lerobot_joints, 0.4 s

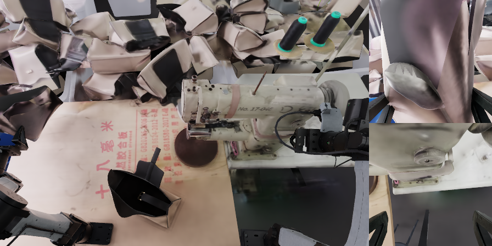R joints -12 77 97 -83 -5 -11, 276 -384 297, 45 0 -89, 0 -100 0, 98. L joints 62 96 36 62 54 6, 305 625 196, 99 14 1, 14 -98 -12, 88. Camera -1 -2 867, 48 0 -87, 5 -100 3
{"right_j1.pos": -12.5, "right_j2.pos": 77.4, "right_j3.pos": 97.1, "right_j4.pos": -83.4, "right_j5.pos": -5.4, "right_j6.pos": -11.0, "right_grip.pos": 100, "left_j1.pos": 62.0, "left_j2.pos": 96.5, "left_j3.pos": 35.8, "left_j4.pos": 61.6, "left_j5.pos": 53.9, "left_j6.pos": 6.0, "left_grip.pos": 89}

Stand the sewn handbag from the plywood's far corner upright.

{"right_j1.pos": -12.5, "right_j2.pos": 77.4, "right_j3.pos": 97.1, "right_j4.pos": -83.4, "right_j5.pos": -5.4, "right_j6.pos": -11.0, "right_grip.pos": 100, "left_j1.pos": 63.7, "left_j2.pos": 106.7, "left_j3.pos": 30.1, "left_j4.pos": 72.8, "left_j5.pos": 54.4, "left_j6.pos": 9.1, "left_grip.pos": 49}
